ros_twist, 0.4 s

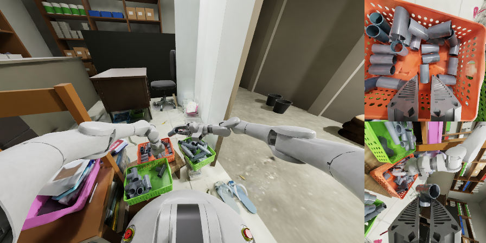R 663 64 277, 35 89 -29, 0 31 95, 36. L 611 201 26, 17 -4 -98, 47 -87 11, 42. Base. Camera 40 23 758, 84 0 -55, 0 -100 0

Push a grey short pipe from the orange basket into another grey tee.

right_twist: {linear: {x: 0.000, y: 0.000, z: 0.000}, angular: {x: 0.00, y: 0.00, z: 0.00}}
right_gripper: {position: 0.000}
left_twist: {linear: {x: -0.002, y: 0.005, z: -0.003}, angular: {x: 0.02, y: 0.00, z: -0.02}}
left_gripper: {position: 0.040}
cmd_vel: {linear: {x: 0.000, y: 0.000}, angular: {z: 0.000}}
